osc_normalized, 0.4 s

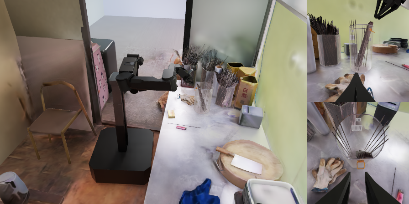R 635 -57 282, 68 8 -73, 15 -99 4, 24. L 522 142 126, 78 -58 22, -60 -80 0, 0. Base. Camera 411 -1716 1214, -5 82 -56, 100 6 0

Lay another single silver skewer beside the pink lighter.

[0.122, 0.259, 0.099, 0.008, -0.258, 0.099, 0.49, 0.000, 0.000, 0.000, 0.000, 0.000, 0.000, 1.00, 0.000, 0.000, 0.002]
